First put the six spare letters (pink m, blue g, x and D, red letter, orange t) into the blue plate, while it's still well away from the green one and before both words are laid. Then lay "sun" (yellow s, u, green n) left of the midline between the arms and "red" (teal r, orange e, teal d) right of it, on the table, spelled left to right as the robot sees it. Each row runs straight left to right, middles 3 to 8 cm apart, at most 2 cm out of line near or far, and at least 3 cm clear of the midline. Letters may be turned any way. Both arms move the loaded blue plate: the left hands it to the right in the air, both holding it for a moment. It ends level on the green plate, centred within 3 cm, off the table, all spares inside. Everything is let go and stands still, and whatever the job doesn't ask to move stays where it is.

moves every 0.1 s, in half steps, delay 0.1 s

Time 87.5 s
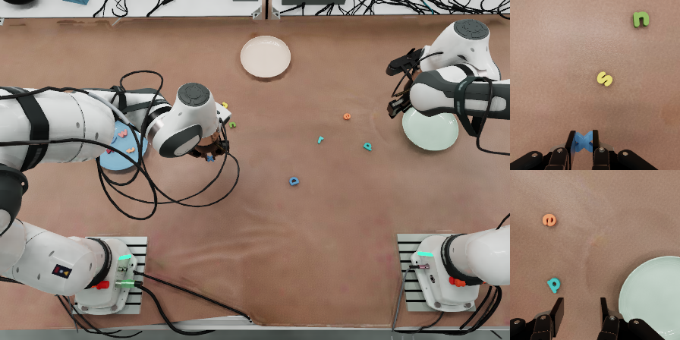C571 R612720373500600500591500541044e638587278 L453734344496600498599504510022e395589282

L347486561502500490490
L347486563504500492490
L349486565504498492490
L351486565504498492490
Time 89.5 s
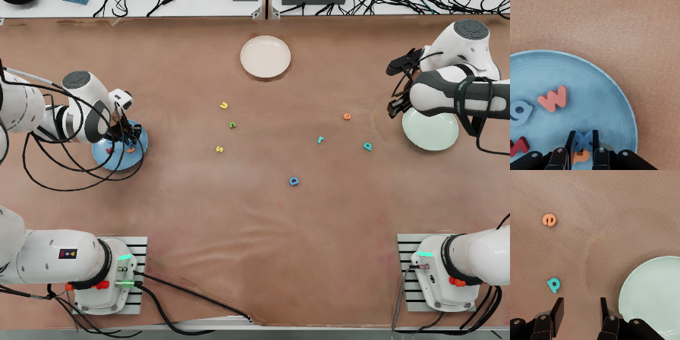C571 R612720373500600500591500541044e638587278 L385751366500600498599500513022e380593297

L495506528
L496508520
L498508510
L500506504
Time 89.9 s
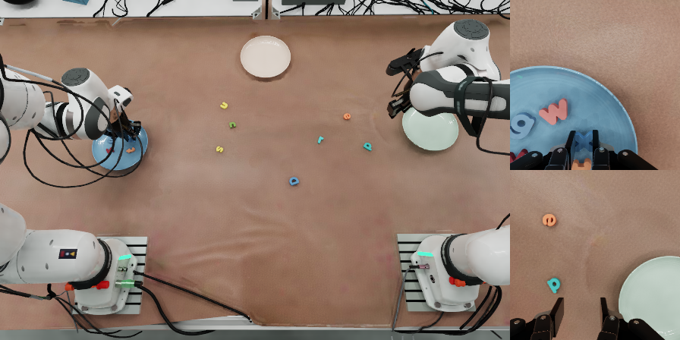C571 R612720373500600500591500541044e638587278 L384752369500600499599500512022e380594299

hold
L502496498
L502494498
L502494498
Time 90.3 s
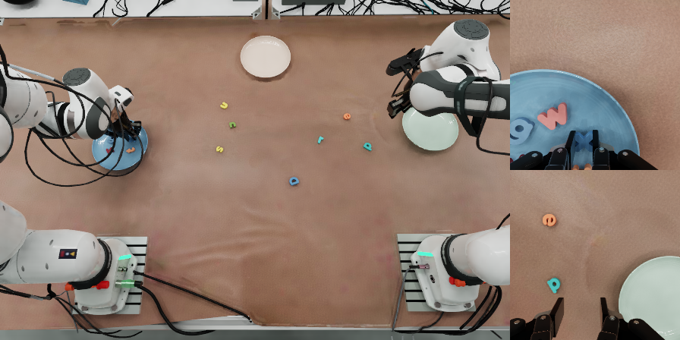C571 R612720373500600500591500541044e638587278 L384753369500600499599500511022e380595300

L502494496
L502494496
L500494496
L500494496
L498494498
L500494496
L500496496
L500496496
L500498494
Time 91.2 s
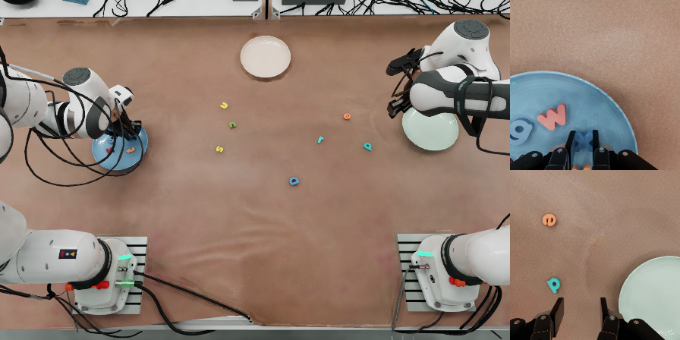C571 R612720373500600500591500541044e638587278 L384752370500600500599500511022e380594300

L500500492
L500500492
L500500494
hold
hold
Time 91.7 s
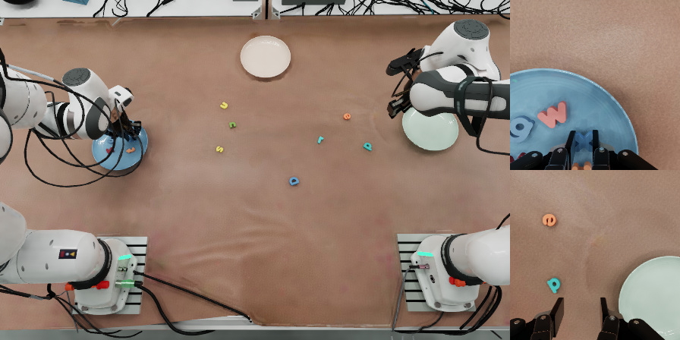C571 R612720373500600500591500541044e638587278 L384752369500600500599500511022e380594299

hold
hold
L500500500500498500514
L500500500500498500510
L500500500500498500510
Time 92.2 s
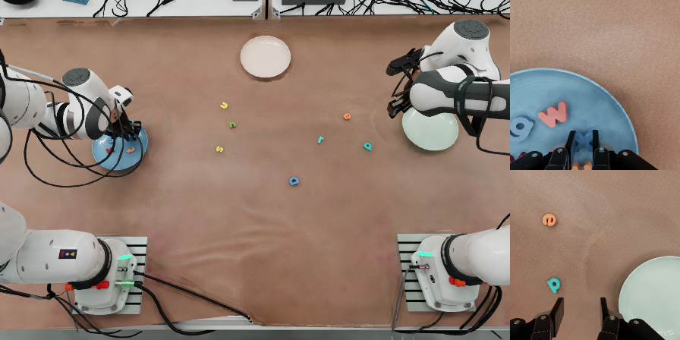C571 R612720373500600500591500541044e638587278 L384752369500600500599500511025e380594299

hold
hold
hold
hold
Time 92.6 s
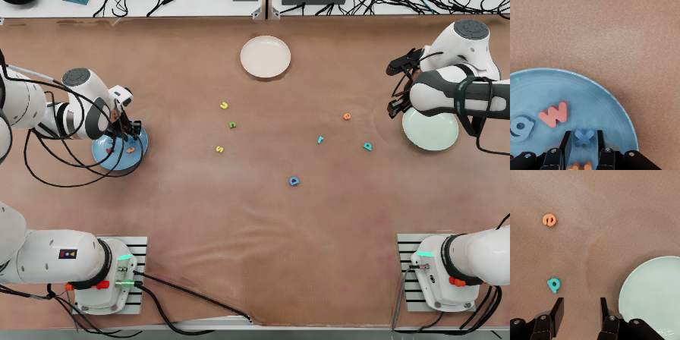C571 R612720373500600500591500541044e638587278 L384752369500600500599500512031e380594299

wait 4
L500480500
L500462500
L516424496500510500515
L530394493500518500515
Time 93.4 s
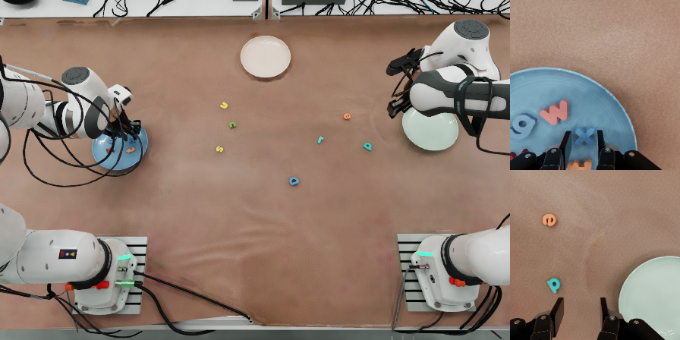C571 R612720373500600500591500541044e638587278 L384749369500600499599500512033e381592295

L578386477502532500513
L619390464502542498500
L655422451502548498500
L675452443500550498500
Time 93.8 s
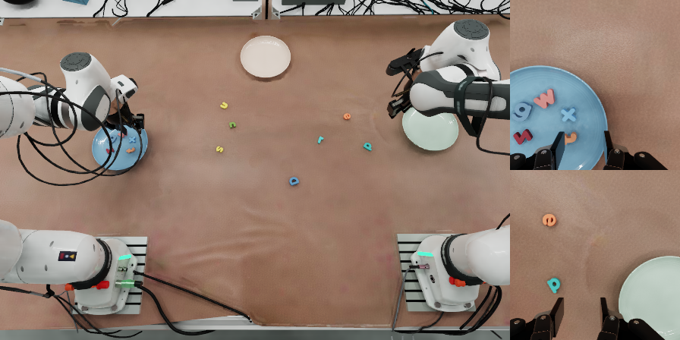C571 R612720373500600500591500541044e638587278 L398733366499600499600501496046e383588282

L681482443500550496500
L681498445498550496500
L681506449498548496500
L683506453498546496500
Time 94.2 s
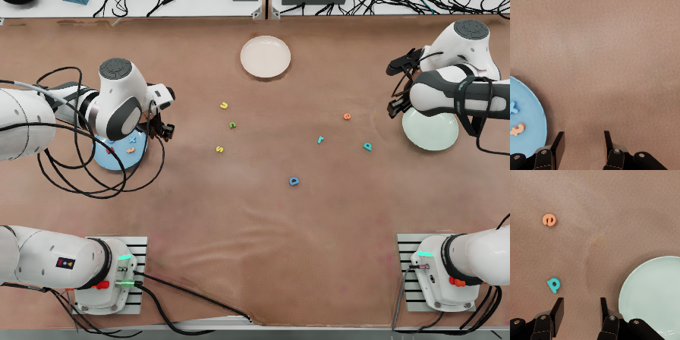C571 R612720373500600500591500541044e638587278 L421729357498600501596502473046e387587275

L689506459498546496500
L695508466496546496500
L697512468494546498500
L697516470494546498500
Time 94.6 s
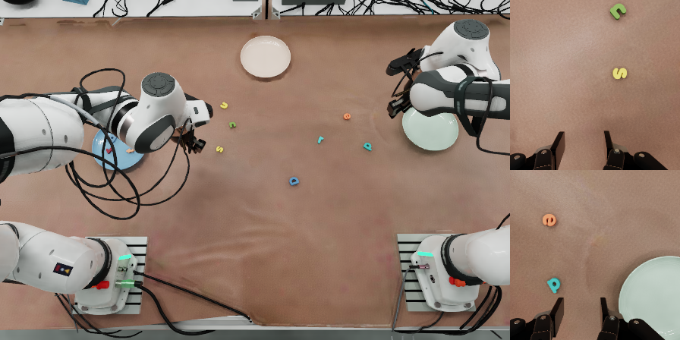C571 R612720373500600500591500541044e638587278 L447728348499600502587502451046e391587275

L699518472494546500500
L701520470494546500500
L703520470494546500500
L707522468494546498500
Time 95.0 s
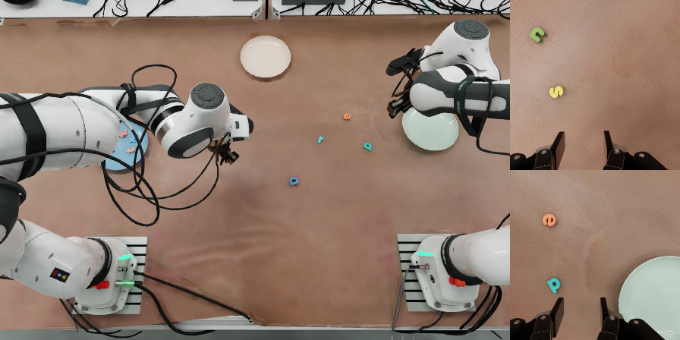C571 R612720373500600500591500541044e638587278 L476728339499600502571502429046e400591283

L707522468494546498500
L707524468494546498500
L707530468494546500500
L707536468494546500500
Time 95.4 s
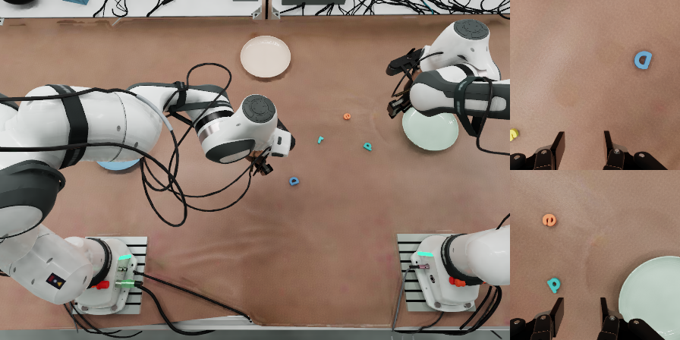C571 R612720373500600500591500541044e638587278 L503728332499600502552502415046e411598291

L685554473494540500500
L660572481494534498500
L610580496492522498500
L570580509494512498500
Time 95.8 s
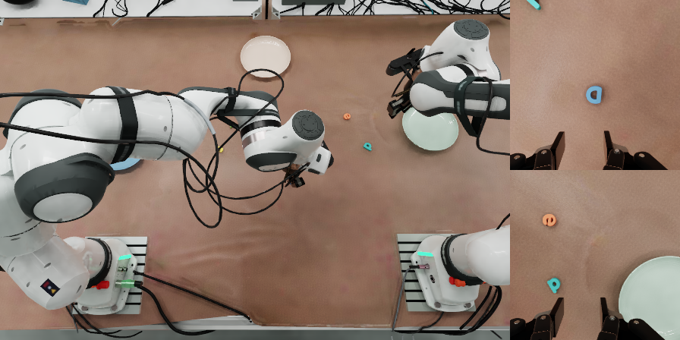C571 R612720373500600500591500541044e638587278 L523732325499600502538503408046e422607297

L540560521494508500500
L526538522496506498500
L524520520498506498500
L522512516
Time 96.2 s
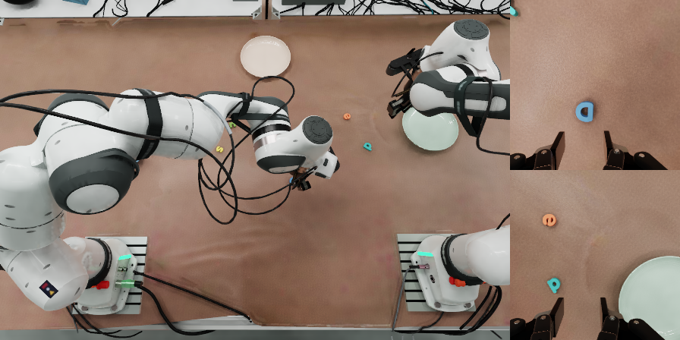C571 R612720373500600500591500541044e638587278 L527739325498600500536501407046e427614301

L520512512
L518514510
L516516508
L512516506
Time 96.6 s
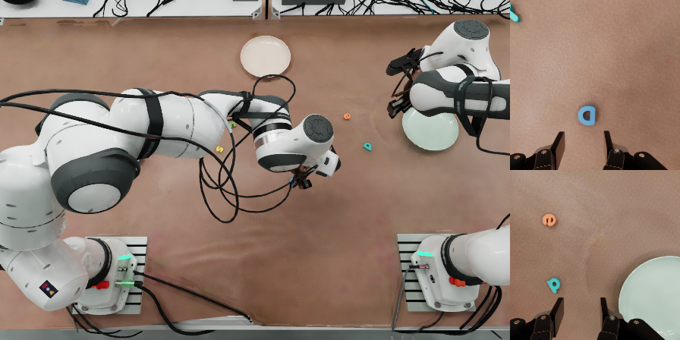C571 R612720373500600500591500541044e638587278 L529739327499600501534501406046e428615301

L508512502
L504504500
hold
L500492498
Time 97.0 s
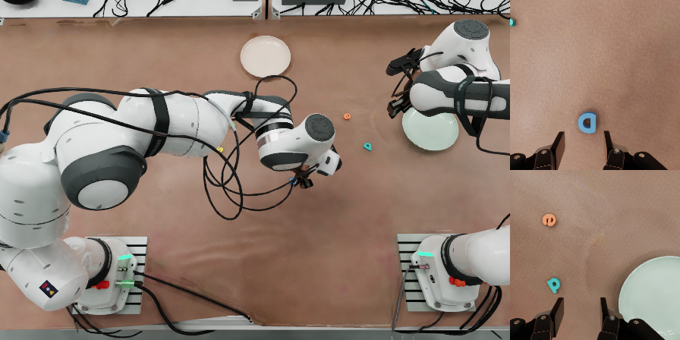C571 R612720373500600500591500541044e638587278 L530741328499600500534500406046e429617303

L498492498
L496494498
L494496500
L494496500
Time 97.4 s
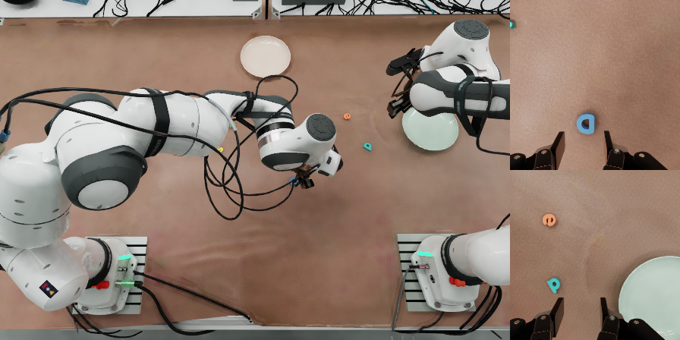C571 R612720373500600500591500541044e638587278 L531741327499600500533500406046e429617303

L494496500
L494496500
L494496500
L494498500
L494498500
L494500498
L494500498
L496500496
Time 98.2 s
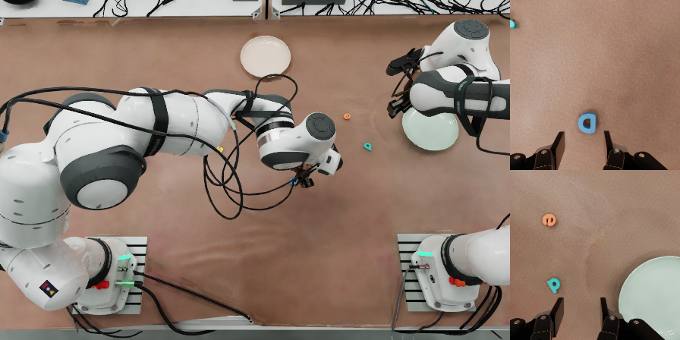C571 R612720373500600500591500541044e638587278 L530740328499600500534500406046e429617303

hold
hold
hold
hold
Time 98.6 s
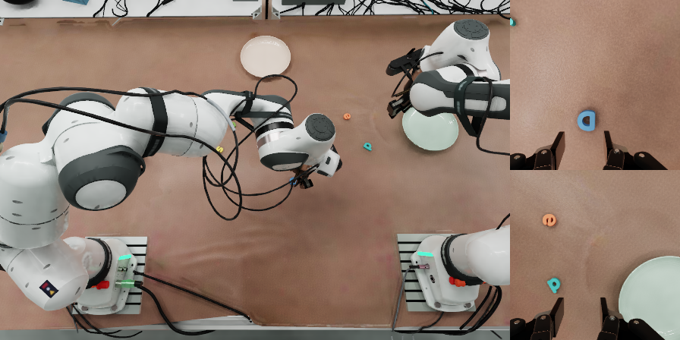C571 R612720373500600500591500541044e638587278 L530740327499600500533500406046e429616302

hold
L502518502
L502536502
L504552502
L508566502
L510570504
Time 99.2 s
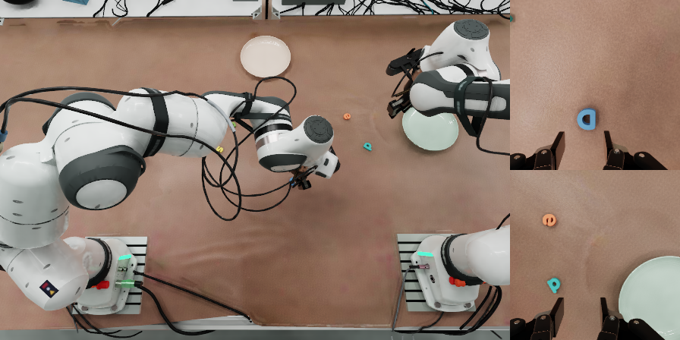C571 R612720373500600500591500541044e638587278 L528744327498600500532500405046e429617303

L514568504
L514556504
L516546502
L518534504
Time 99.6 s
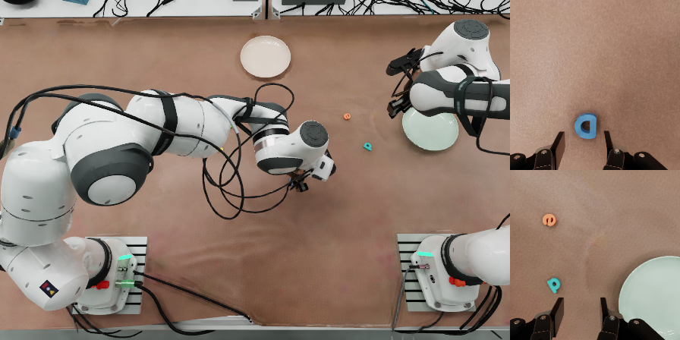C571 R612720373500600500591500541044e638587278 L528750327499600499533499405046e430620305

L518530504
L520524504
L520520504
L520518506
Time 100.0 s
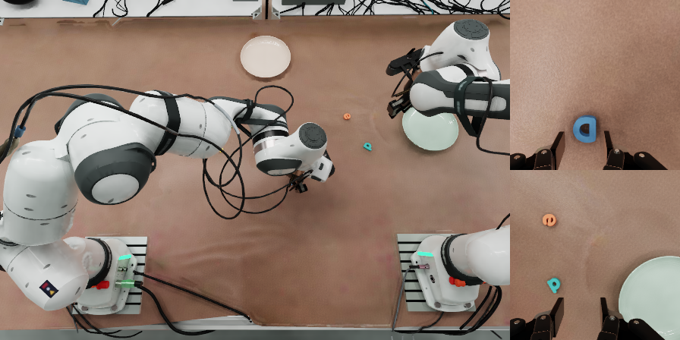C571 R612720373500600500591500541044e638587278 L527752327499600499533499405046e431621305

L520518506
L518518506
L518516504
L516512504
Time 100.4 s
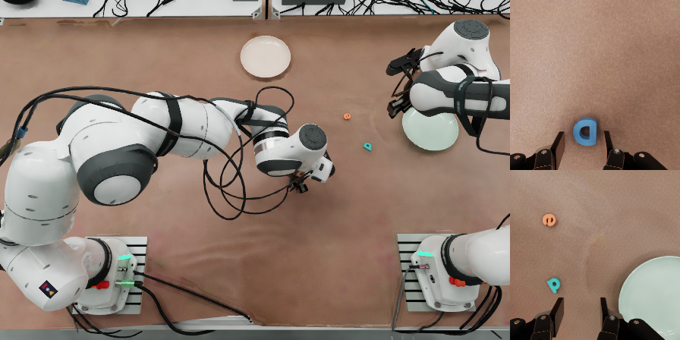C571 R612720373500600500591500541044e638587278 L528753327499600500533500406046e432622305

L512506504
L506502504
L500498504
L496496502
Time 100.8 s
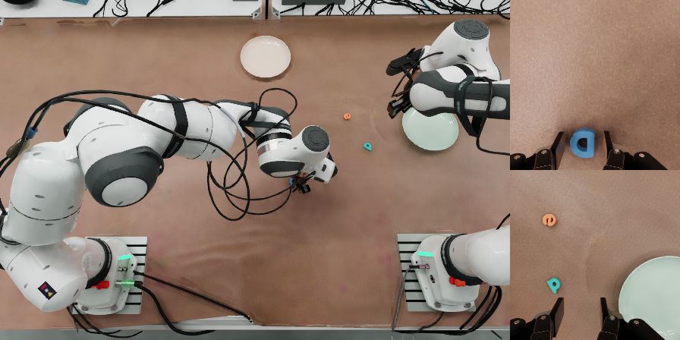C571 R612720373500600500591500541044e638587278 L530755327500600500534500406046e433624305

L496496500
L494496498
L494496498
L494496498
L494496498
L494496498
L494496498
L494496498
L494496498
L494496498
L496496498
L496496498
L496498498
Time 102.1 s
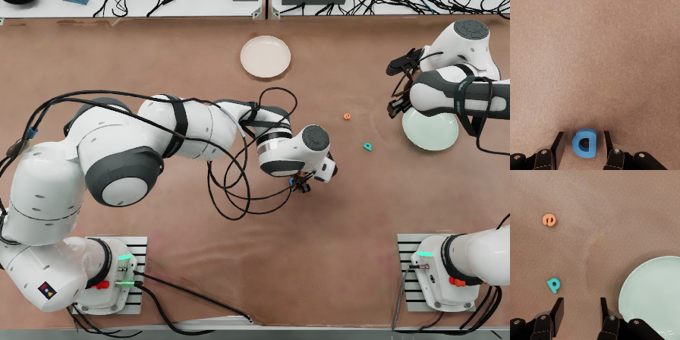C571 R612720373500600500591500541044e638587278 L530755328499600500534500406046e433624305

L496498498
L496500498
hold
hold
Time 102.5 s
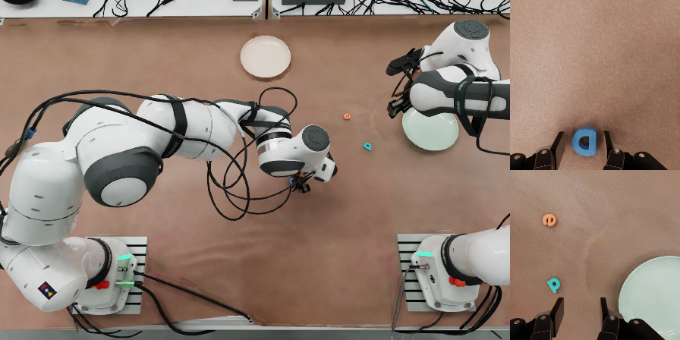C571 R612720373500600500591500541044e638587278 L530755327499600500534500406046e433623305

hold
hold
hold
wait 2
L502500500500500498460
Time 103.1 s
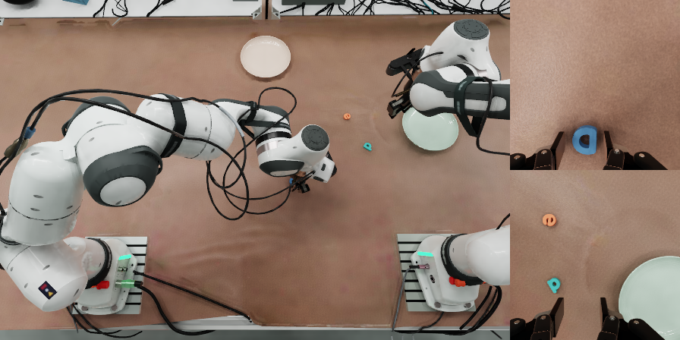C571 R612720373500600500591500541044e638587278 L530755327499600500534500406046e433623305

L502500500500500498460
L502500500500500498460
L502500500500500498473
L502500500500500498474
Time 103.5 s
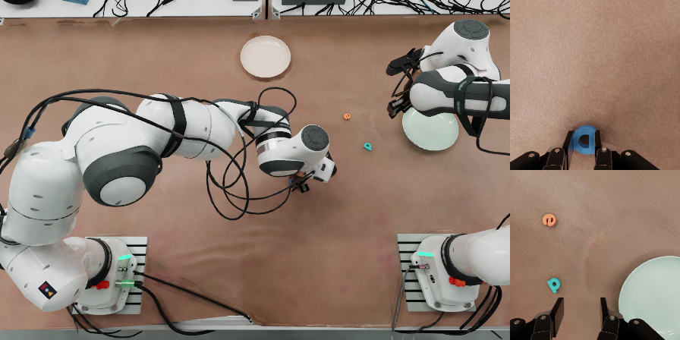C571 R612720373500600500591500541044e638587278 L530754327499600500534500406026e433623305

L502500500500500500474
L502500500500500500474
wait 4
L502482500
L502464500
L488428502
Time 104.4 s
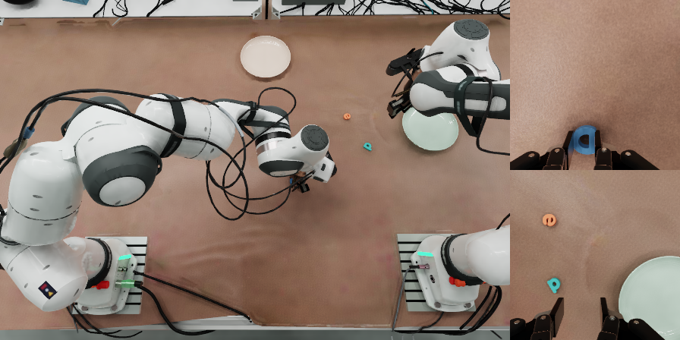C571 R612720373500600500591500541044e638587278 L530753327500600500534500406026e432622305

L472398503498504502490
L422388509498506502490
L378388512496508504490
L334416515496508504490
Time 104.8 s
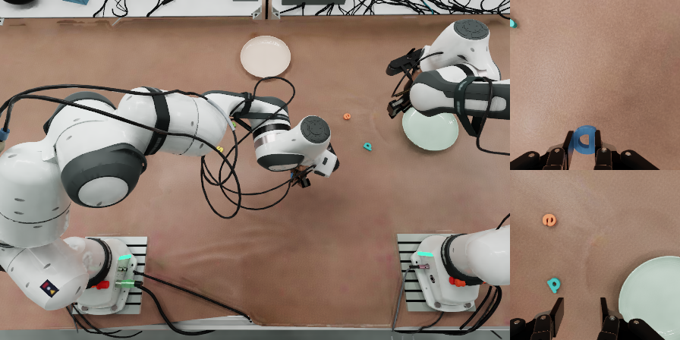C571 R612720373500600500591500541044e638587278 L528741329501600502531501405026e427615303

L306444514496508504490
L298470514496508502490
L300486512496508500490
L304492512498508498490
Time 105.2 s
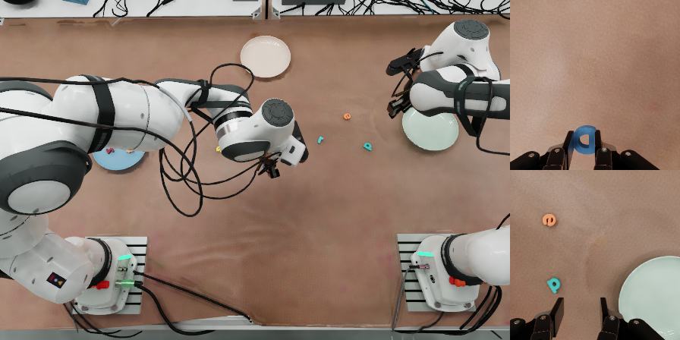C571 R612720373500600500591500541044e638587278 L498733335499600500526501403026e410600296

L310492513498506498490
L316488515500506498490
L320486517500508498490
L322484521502508496490
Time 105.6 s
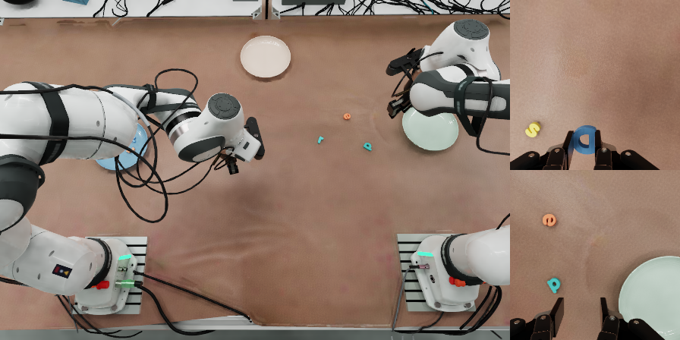C571 R612720373500600500591500541044e638587278 L473734337498600499522499403026e399592287

L324482525502508496490
L323482527504508496490
L325480529504508496490
L329482529504508494490
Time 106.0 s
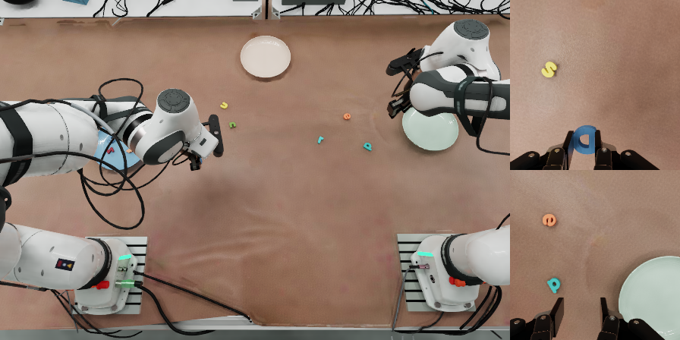C571 R612720373500600500591500541044e638587278 L445734341497600498517499402026e392588276

L331482531504508494490
L333482531504508494490
L333484533504508494490
L335488533504508494490
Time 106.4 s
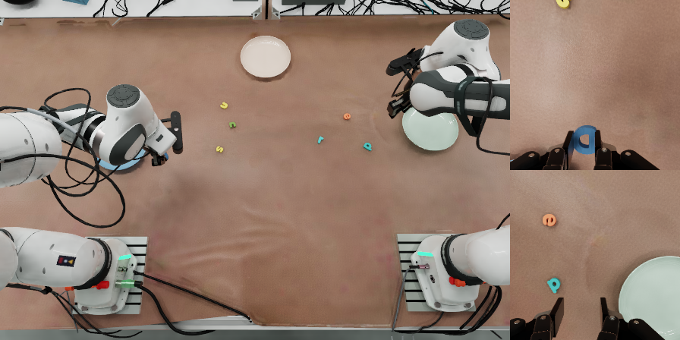C571 R612720373500600500591500541044e638587278 L417734345497600498513499401026e387586268

L335492535504508494490
L337510537502508496490
L337526537502510498490
L367558534502510498490
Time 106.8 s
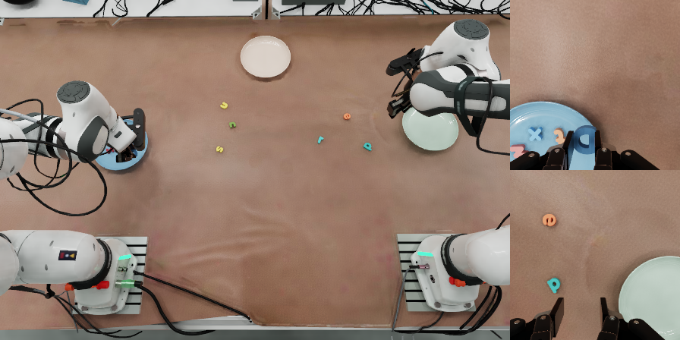C571 R612720373500600500591500541044e638587278 L388734348499600499509499400026e382586268

L399586532502510498490
L444596525500506500490
L474594522
L492576522
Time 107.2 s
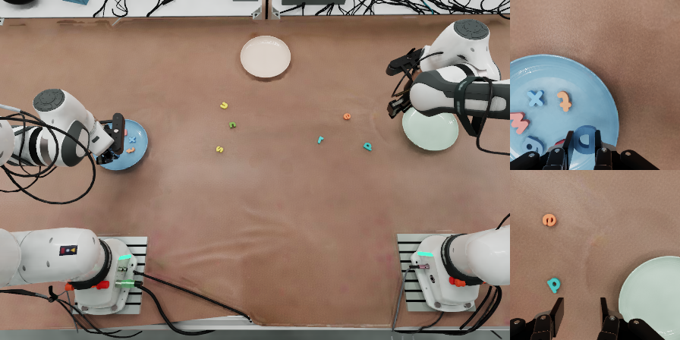C571 R612720373500600500591500541044e638587278 L376745349499600501505501400026e379587278

L496554526
L493532530
L491516530
L489506530
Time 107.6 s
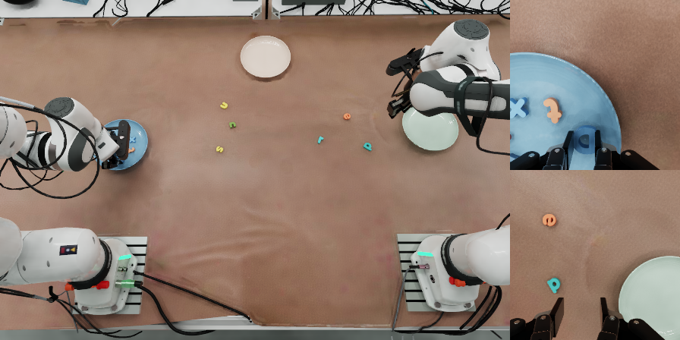C571 R612720373500600500591500541044e638587278 L376751349500600499504499400026e378589287

L489502528
L492502526
L492504522
L496506514
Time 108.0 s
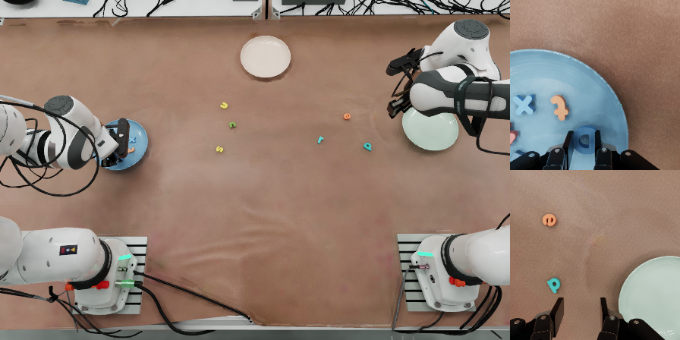C571 R612720373500600500591500541044e638587278 L375751351499600500505500400026e378590289

L500508506
L504506502
L504502498
L504498498
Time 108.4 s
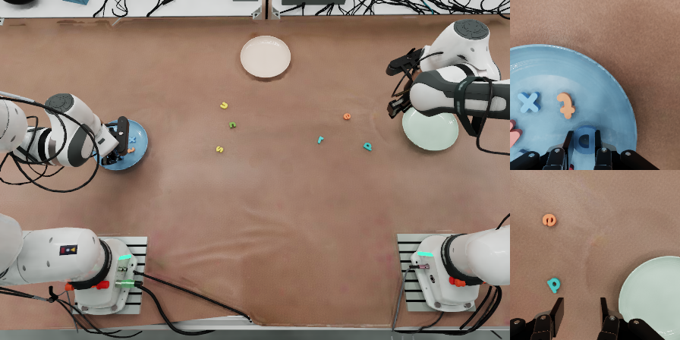C571 R612720373500600500591500541044e638587278 L375752353499600500505500400026e377590291

L504496498
L502494498
L500494498
L500494498
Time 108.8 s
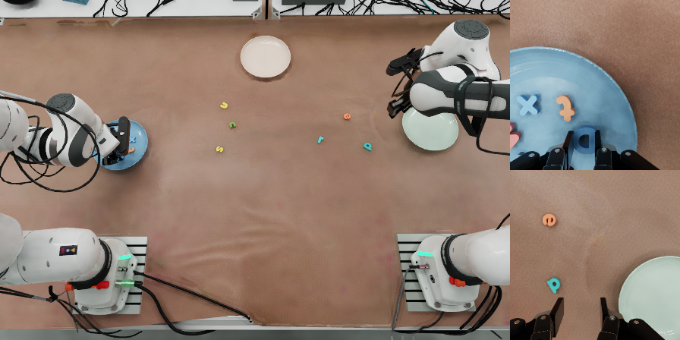C571 R612720373500600500591500541044e638587278 L375753353499600500505500400026e377591291

L500494498
L500494498
L500496498
L500496498
L500496498
L500496498
L500496498
L500498496
L500498494
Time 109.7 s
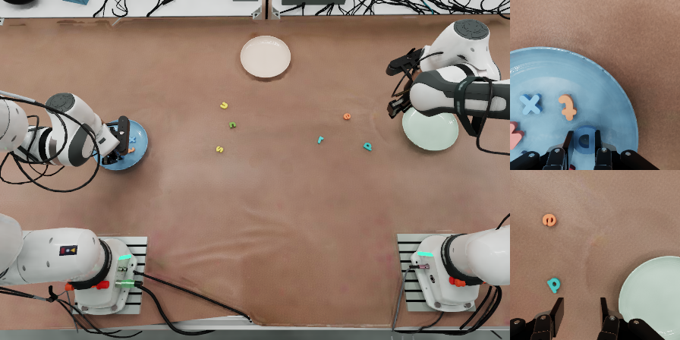C571 R612720373500600500591500541044e638587278 L375752353499600500505500400026e377590291

L500500494
L500500494
L500500496
hold
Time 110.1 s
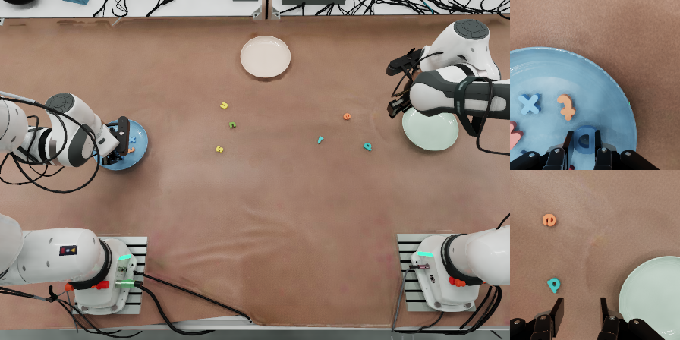C571 R612720373500600500591500541044e638587278 L375752353499600500505500400026e377590290

hold
hold
hold
L500500500500500500514
L500500500500500500510
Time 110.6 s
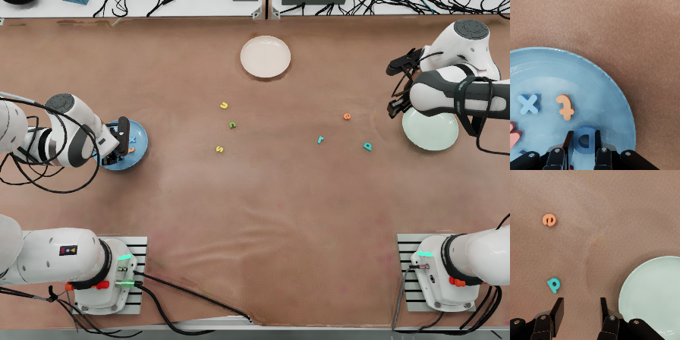C571 R612720373500600500591500541044e638587278 L375752352499600500505500400026e377590290

L500500500500500500510
hold
hold
hold
